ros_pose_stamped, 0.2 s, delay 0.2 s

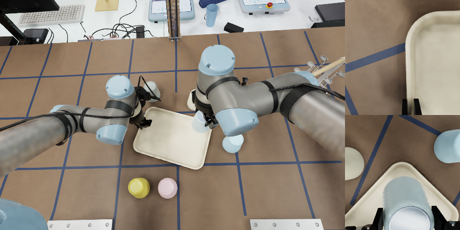R 459 -106 155, 0 0 -100, -89 -45 0, 61. L 484 155 26, 0 0 -100, -31 -95 0, 9. Camera 181 -22 795, 42 4 -91, -2 -100 -5
right_pose: {position: {x: 0.4594, y: -0.1061, z: 0.1547}, orientation: {x: -0.852, y: 0.523, z: -0.001, w: 0.001}}
right_gripper: {position: 0.0611}
left_pose: {position: {x: 0.4845, y: 0.1552, z: 0.0264}, orientation: {x: -0.987, y: 0.158, z: 0.002, w: 0.001}}
left_gripper: {position: 0.0088}

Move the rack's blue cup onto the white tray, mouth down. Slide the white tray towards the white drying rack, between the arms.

right_pose: {position: {x: 0.4580, y: -0.1056, z: 0.1425}, orientation: {x: -0.852, y: 0.523, z: 0.000, w: 0.000}}
right_gripper: {position: 0.0207}
left_pose: {position: {x: 0.4846, y: 0.1418, z: 0.0261}, orientation: {x: -0.987, y: 0.159, z: 0.001, w: 0.000}}
left_gripper: {position: 0.0002}
